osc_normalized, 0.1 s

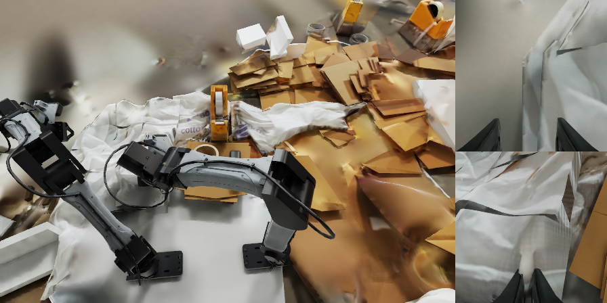R 226 148 172, 57 31 -76, 16 -95 -27, 9. L 466 507 87, 58 -8 -81, -8 -100 4, 41. Camera -185 -38 838, 56 -4 -82, -9 -100 -1

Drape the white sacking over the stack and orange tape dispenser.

[0.000, 0.004, 0.000, 0.000, 0.000, 0.000, 1.00, 0.002, -0.007, -0.012, 0.010, 0.012, -0.009, 0.13]
